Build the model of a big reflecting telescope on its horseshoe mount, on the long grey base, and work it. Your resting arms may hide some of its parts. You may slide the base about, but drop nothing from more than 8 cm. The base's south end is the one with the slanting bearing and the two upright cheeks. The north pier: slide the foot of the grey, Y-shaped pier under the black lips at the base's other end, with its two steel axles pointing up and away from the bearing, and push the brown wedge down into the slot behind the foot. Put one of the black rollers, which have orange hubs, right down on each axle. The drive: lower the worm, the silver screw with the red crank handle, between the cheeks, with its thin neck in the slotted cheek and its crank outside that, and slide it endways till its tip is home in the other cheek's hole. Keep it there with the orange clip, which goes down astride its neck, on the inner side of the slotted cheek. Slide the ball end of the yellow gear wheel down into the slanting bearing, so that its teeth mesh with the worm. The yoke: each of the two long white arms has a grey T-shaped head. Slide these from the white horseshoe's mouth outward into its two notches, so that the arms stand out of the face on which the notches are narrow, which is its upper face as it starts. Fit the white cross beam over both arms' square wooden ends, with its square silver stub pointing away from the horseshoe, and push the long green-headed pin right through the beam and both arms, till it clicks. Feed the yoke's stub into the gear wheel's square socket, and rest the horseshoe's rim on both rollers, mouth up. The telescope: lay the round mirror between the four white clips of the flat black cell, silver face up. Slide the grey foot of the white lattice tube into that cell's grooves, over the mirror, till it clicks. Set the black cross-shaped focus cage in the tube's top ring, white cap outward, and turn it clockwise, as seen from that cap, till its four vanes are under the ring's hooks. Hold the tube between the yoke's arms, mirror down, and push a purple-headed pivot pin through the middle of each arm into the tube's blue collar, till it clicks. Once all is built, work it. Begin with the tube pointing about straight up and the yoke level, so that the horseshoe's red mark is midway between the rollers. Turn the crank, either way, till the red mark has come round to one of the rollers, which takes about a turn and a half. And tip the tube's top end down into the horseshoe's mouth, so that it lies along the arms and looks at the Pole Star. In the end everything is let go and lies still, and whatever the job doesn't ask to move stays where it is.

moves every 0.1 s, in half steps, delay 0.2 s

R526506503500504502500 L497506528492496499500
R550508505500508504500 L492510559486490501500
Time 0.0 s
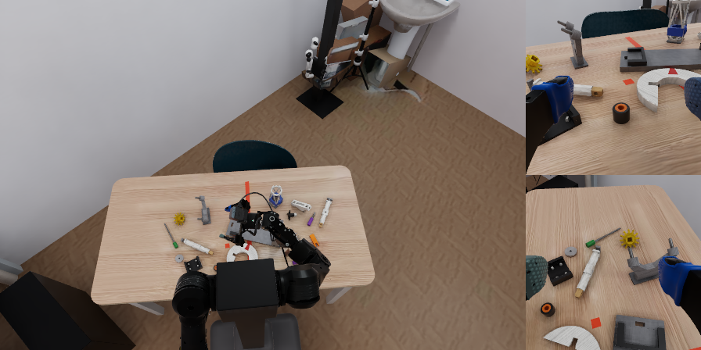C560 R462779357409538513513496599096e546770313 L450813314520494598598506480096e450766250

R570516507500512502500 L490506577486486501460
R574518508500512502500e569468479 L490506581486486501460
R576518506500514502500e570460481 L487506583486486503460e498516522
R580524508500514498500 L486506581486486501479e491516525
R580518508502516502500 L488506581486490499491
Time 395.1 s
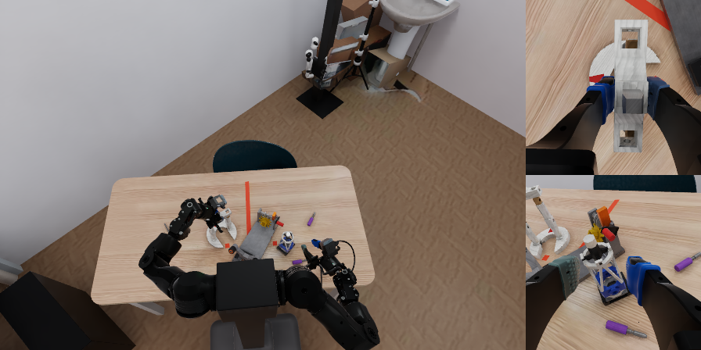C560 R540789340444534576583526549041e566744258 L455798371535590526559500419024e415752311

L486532482491500509490
L486532482491498509490
L486532482493498509490
L486532482493498509490
L486532482491500509490
L486532482491500509490
L486532482491498509490
L486532482493498511490
L486532482493498511490
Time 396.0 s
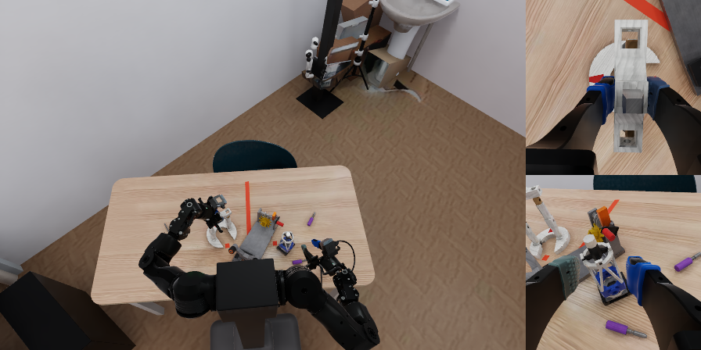C560 R540789340444534576583526549041e566744258 L455798371535590525558500419024e414752311

L486524480491500509490
L486514480491500509490
L486506482491500509490
L490498483493500509490
L493490489495500506490
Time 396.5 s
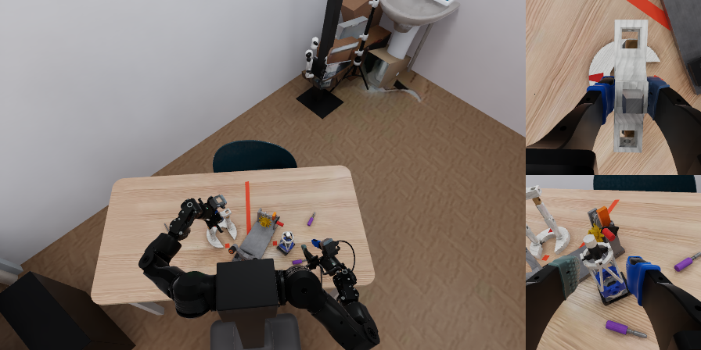C560 R540789340444534576583526549041e566744258 L455798370533591524559500419024e414751310

L495484493
L496488496
L500492500
hold
hold
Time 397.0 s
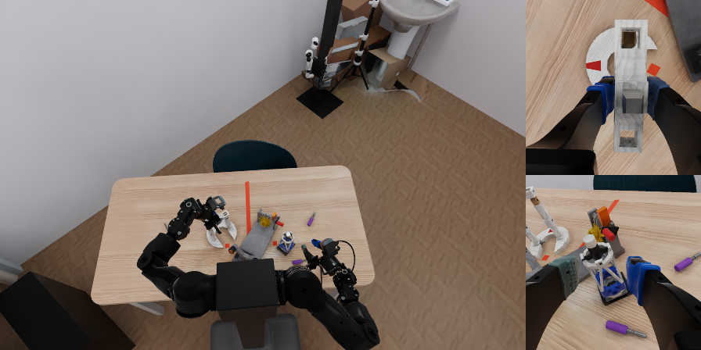C560 R540789340444534576583526549041e566744258 L453796368530593521559500419024e414750310

hold
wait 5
L502500500502500498490
L502500500504498496490
L502502500505498494490
L502504498503498494490
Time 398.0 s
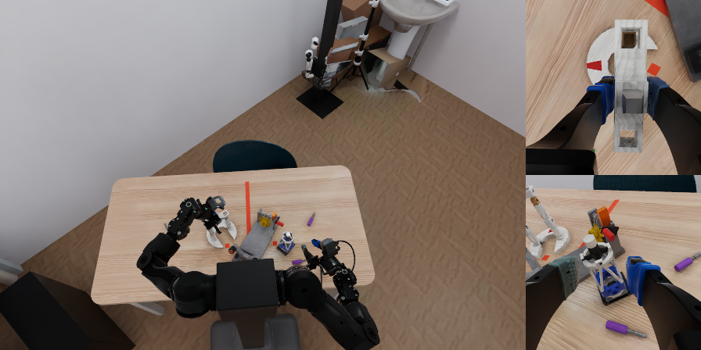C560 R540789340444534576583526549041e566744258 L454795369531592523560500420024e413750310

L500508498
L500508498
L500510498
L500510496
L502510496
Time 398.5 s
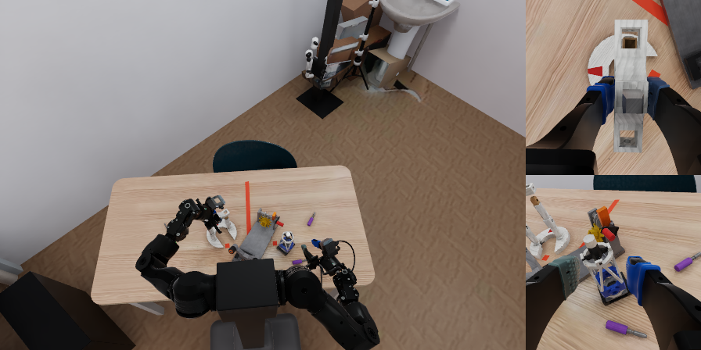C560 R540789340444534576583526549041e566744258 L454796369533591525560500420024e413751309

L502508496
L502506496
L500506496
L500506496
L502506496
L502506496
L502506496
L500506496
L500506498
L500504498
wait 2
L502504498
L502504498
hold
L498504498
L496508498
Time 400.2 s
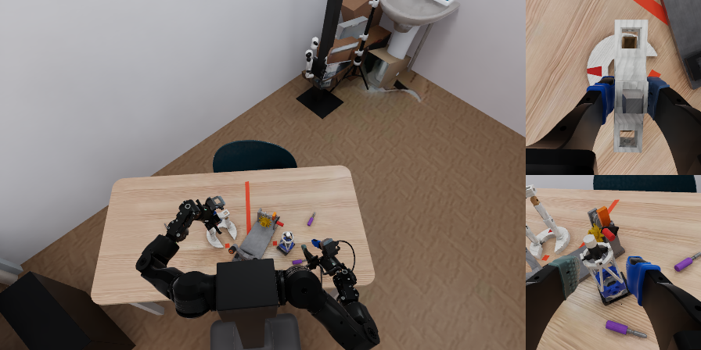C560 R540789340444534576583526549041e566744258 L454796368533591525561500420024e413751309

L498510498
L498510498
L500506498
L500504498
hold
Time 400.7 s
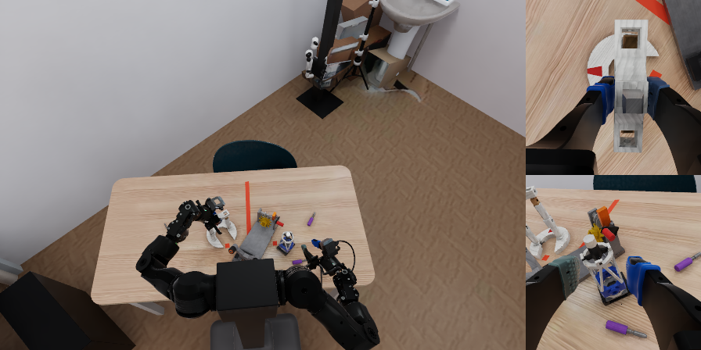C560 R540789340444534576583526549041e566744258 L454797368533591526561500421024e413751308

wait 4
L498502498
L498506498
L500508498
L500508500
L500508500
L500508500
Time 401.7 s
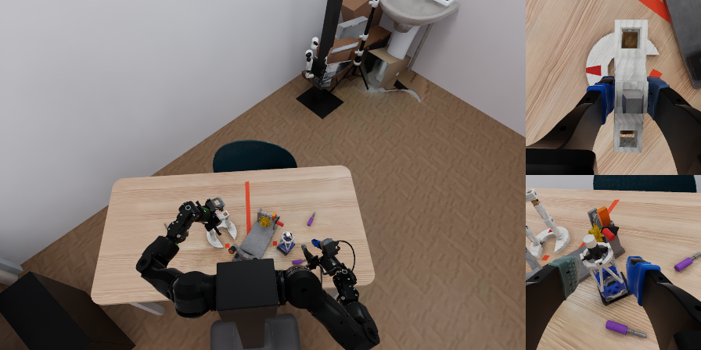C560 R540789340444534576583526549041e566744258 L453799368533591525561500420024e413751308

L502506498
hold
hold
hold
hold
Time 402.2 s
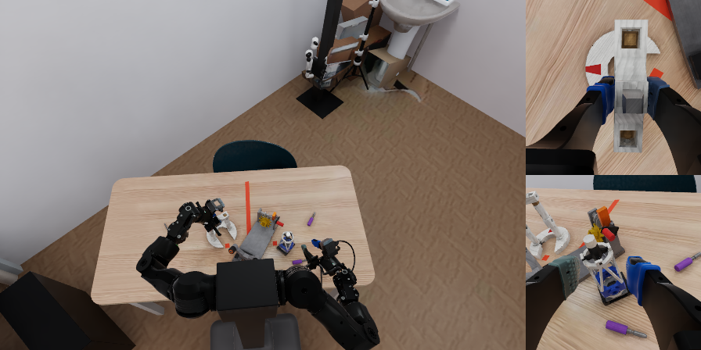C560 R540789340444534576583526549041e566744258 L453800368533591525561500420024e413752308

L502506500
L502512502502500498490
L500510500
L500510498
L502512500502500498490
L500510500
L500506498
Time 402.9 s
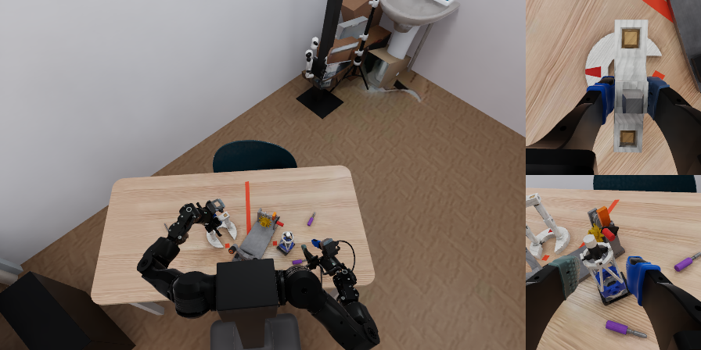C560 R540789340444534576583526549041e566744258 L453802369534590527561501421024e413752308

hold
L498504498
L498502498
L498504498e496492504
L498504498
L494504497
L494504497
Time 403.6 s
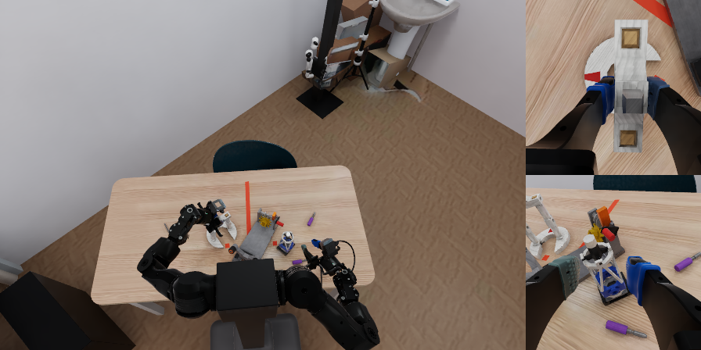C560 R540789340444534576583526549041e566744258 L455802369535589528560501420024e413752308

L494504497
L494504497
L494504497
L494504497
L496504498
L498504498
hold
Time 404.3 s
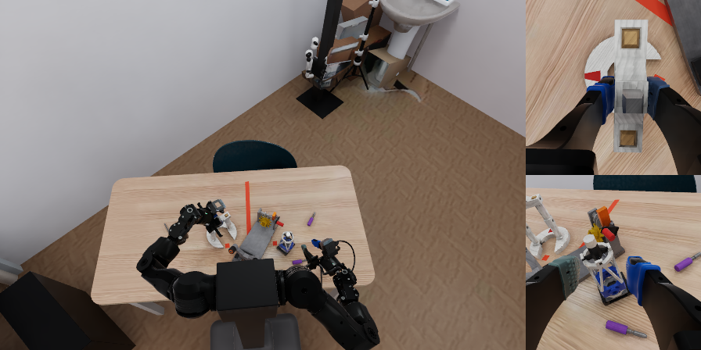C560 R540789340444534576583526549041e566744258 L454802368535589527560501420024e413752308

L500500498498500500518
L502498500500500500518
L500498502500500500515
L502494504
L502494504
L502494504
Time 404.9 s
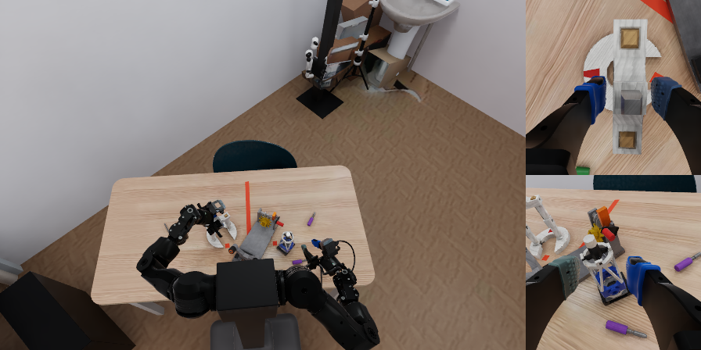C560 R540789340444534576583526549041e566744258 L454803368534590527560501420040e412751307

L496476500
L489458493
L472454475506488501500
L459460464508474501500
L457478449506468501500
L461490448504464500500
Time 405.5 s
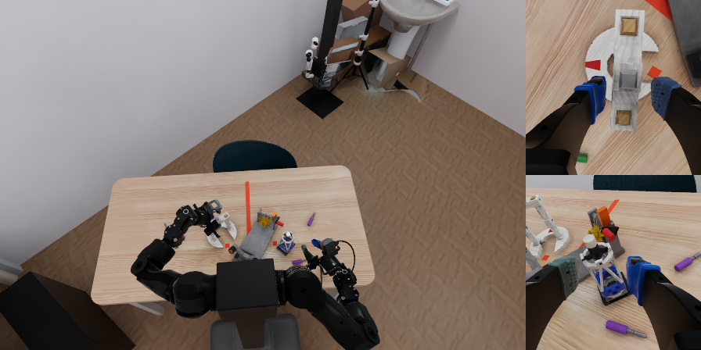C560 R540789340444534576583526549041e566744258 L449797364532589532568502426040e409748302

L464498456506464501500
L466504462506466501500
L463512468506466501500
L462516474506466499500
L462522480506464499500
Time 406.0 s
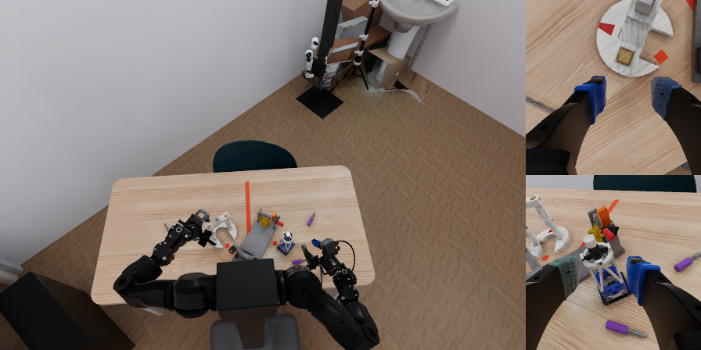C560 R540789340444534576583526549041e566744258 L440797355519587545588506452040e402742290

L461526486506464499500
L463530490504466498500
L462532494504464498500
L462534498506462499500
L466538499506464497500
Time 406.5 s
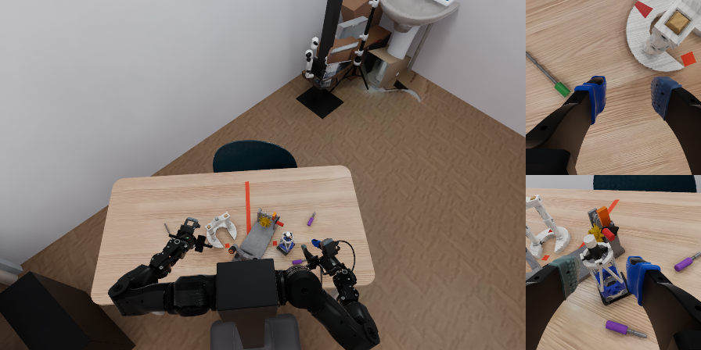C560 R540789340444534576583526549041e566744258 L430803352503585553598507483040e401741284

L468542499507464495500
L468542501506464497500
L470544499506464497500
L472544499507462495500
L468546497507462495500e532554479
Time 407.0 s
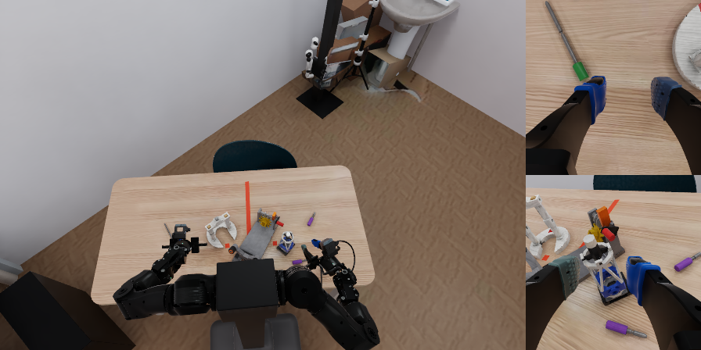C560 R540789340444534576583526549041e566744258 L420813351485581556598507516040e404747282

L470544495507464495500e536556478
L483534492505476494500
L489530491503482494500
L480520498504482496500
L480518498504482496500
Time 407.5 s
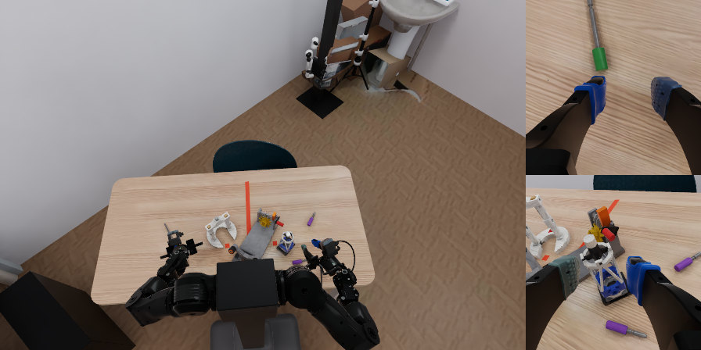C560 R540789340444534576583526549041e566744258 L413823350473580554592504540040e410756279

L486514501504486496500e521524488
L492510503504490496500e521522488
L494508501503492494500
L494508497501494494500
L490506501502492496500
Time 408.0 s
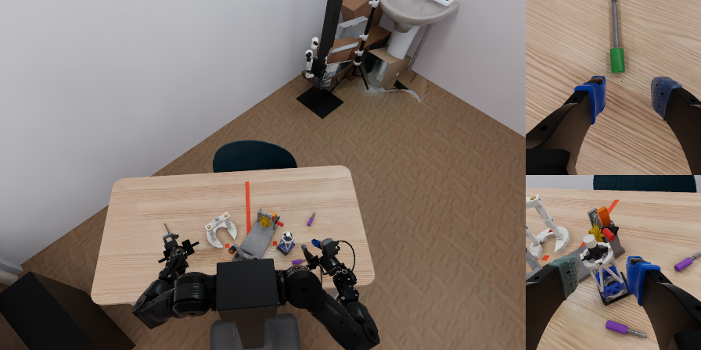C560 R540789340444534576583526549041e566744258 L409827349468579552587502550040e413760277

L492506503504492496500
L492506503504492496500
L496502504e515514493
L499498506e513512493
L504498504
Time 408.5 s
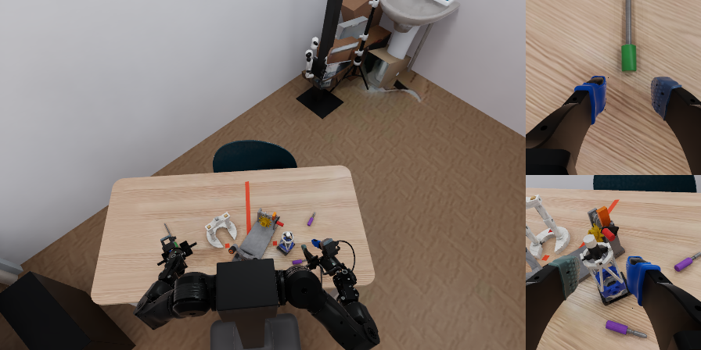C560 R540789340444534576583526549041e566744258 L406829348466579551584501554040e414761277

L504498504
L501498506
L501496506
L501496506
L503494506
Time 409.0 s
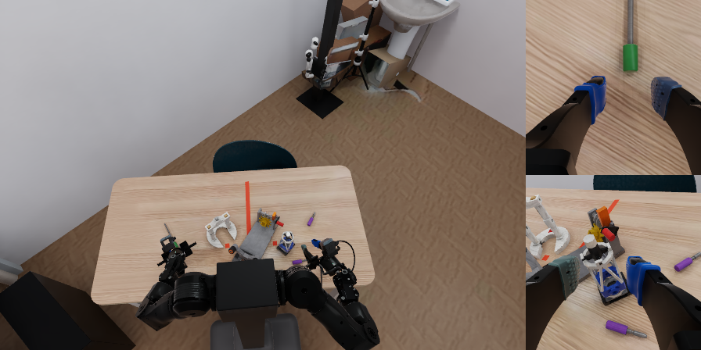C560 R540789340444534576583526549041e566744258 L407829347466579551584500555040e416763277

L503494508
L501496506
L501496506
L501494508
L501494508
L501494508
L498504518
L495512528
L493514529
L497510528502500496500
L498508522
L498506518
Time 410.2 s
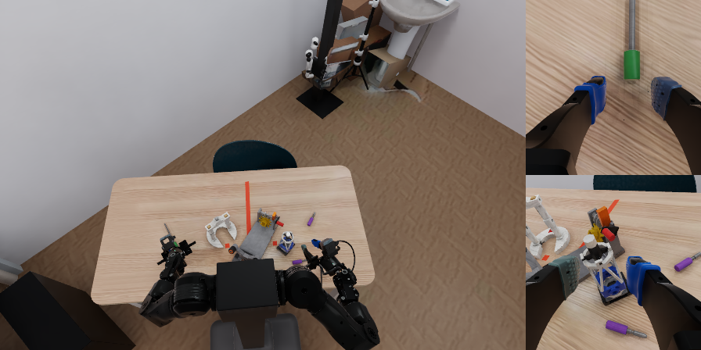C560 R540789340444534576583526549041e566744258 L405832350467580550584500555040e417764279

L498508516
L498508518
L496508518
L498504516e515512510
L501500512e512510503
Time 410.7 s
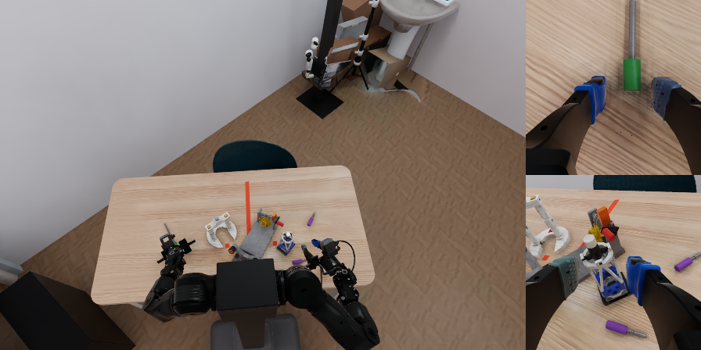C560 R540789340444534576583526549041e566744258 L404836352468580550583499555040e419766282

L503498508
L504498504502498500460
L502496504502500500460
L502496504502500498474
L499496506502500498486
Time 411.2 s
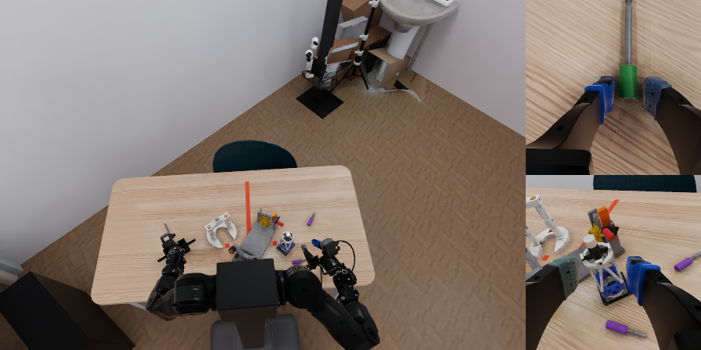C560 R540789340444534576583526549041e566744258 L404836353467580551584500555015e420767283

L499496506502498500486
L499496506502500500486
L501496506
L499496506
L499496506
L499496506
L500496504
L502496504
L502498504
L500498504
L500498504
L502498504
L502496504
L502496504
L500498504
hold
L502496504
R473500511500494496500 L502478504
R445500525501488494500 L500458504
R449494523502486498500 L498462504
R449490527504484496500e522508540 L492468497502502502490
R440496532503482492500e523512551 L497468492500504502490
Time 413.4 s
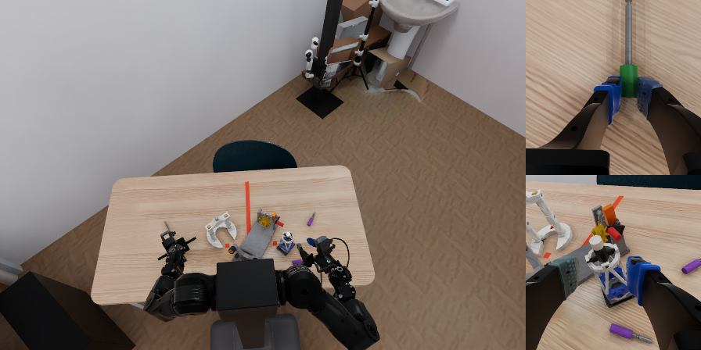C560 R533789342441536573581525553041e567746261 L405831355468579552584499554015e418765281

R426494535503476492500 L494458495500508504490
R449490529505484494500 L494470495500506504490
R449486531507484495500 L493460491499510506490e486482476
R438492534505480490500 L495446485499518508490e479470468
R428488539505474490500 L494432483501522512490
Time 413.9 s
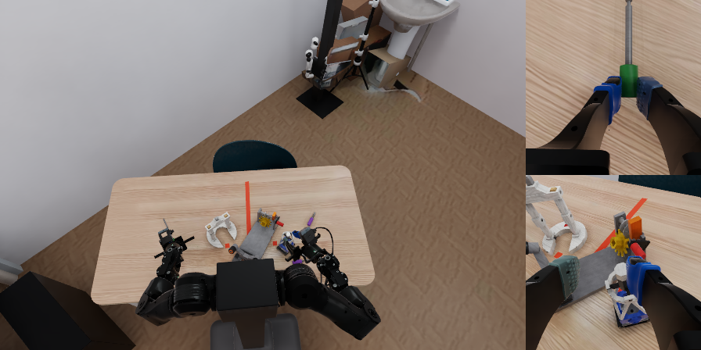C560 R521790348435540564575520563041e570750272 L405824353470580552587501550015e414760278

R452484533507482495500 L493456485499516510490
R454482536509484495500 L494456483499518510490
R444492534505480490500 L498446480499522510490
R432488539507476493500 L498434482501524512490
R429482545509476493500 L496440478501524512490e477438473
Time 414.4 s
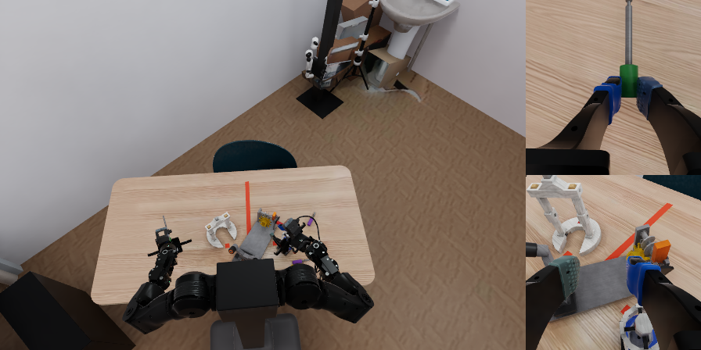C560 R507790354428546551563514576041e568758284 L404810350472577558594508535015e408751272

R427484547509476493500 L498444476501526514490e481436474
R425482545507476495500 L499450472499526514490
R425482545507476495500 L503464472499526512490
R423482544507476495500 L505474474499524512490
R423484544507478493500 L505482472497522512490
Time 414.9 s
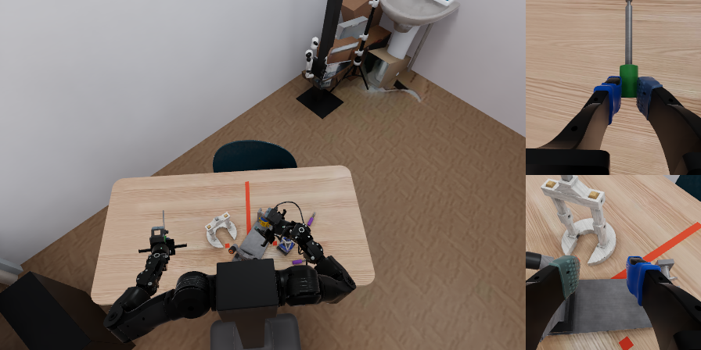C560 R491790362423552536547508588041e559766299 L403796346477572565597517515015e404738266

R445484531506486497500e469494563 L504488480497516508490
R445482529504486498500e472488561 L504494482499514506490
R440490532503482494500 L506496483503520508490
R431490541505482492500 L504492484505522511490
R428486533504484496500 L506500483505526513490
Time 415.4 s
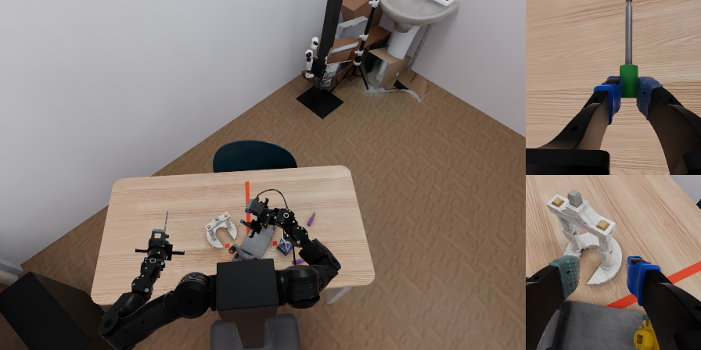C560 R478790369422556526534504594041e549767314 L404792342483570569597525498015e404733261

R435486529502486496500e454474558 L508502483509530515490
R460488518502492498500e480474542 L508512483507532515490
R483488512 L504516484506532517490e512508485
R497492506 L505520486506532517490e509512489
L505518490510530517490
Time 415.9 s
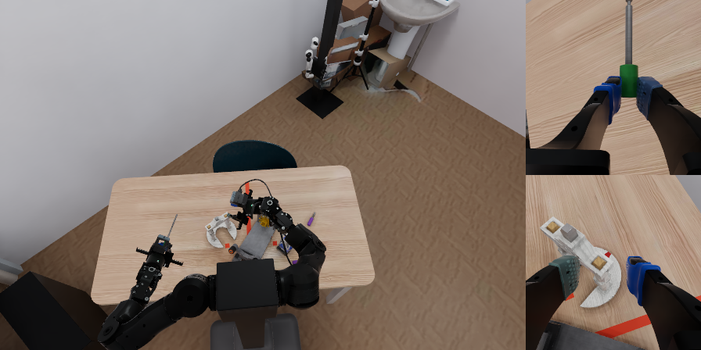C560 R466788374421558519525502597041e540764325 L407793339496565576588538473015e406731258

L508516497512532517490
Re511486511 L511520495508532519490
Re513482511 L510518499508532521490
R504498504 L512516503510532521490
R502496504 L512514503510532521490e495510514
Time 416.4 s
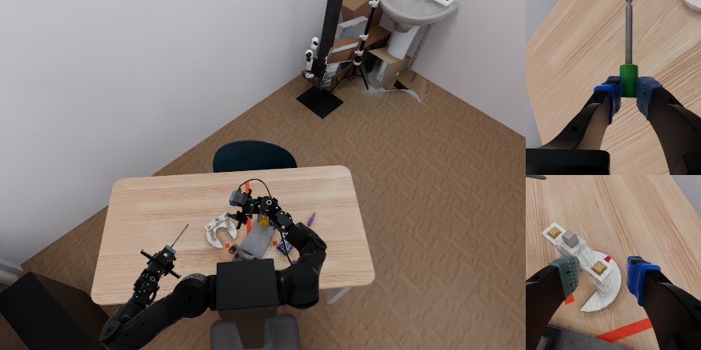C560 R466788374421558519525502597041e541763326 L409799336507559580571553454015e406733258

L512512505510532523490e497512512
L509506511512526521490
Re509488509 L509504511510524519490
Re509486509 L511498515507516511490
R504498504 L510496517506508505490
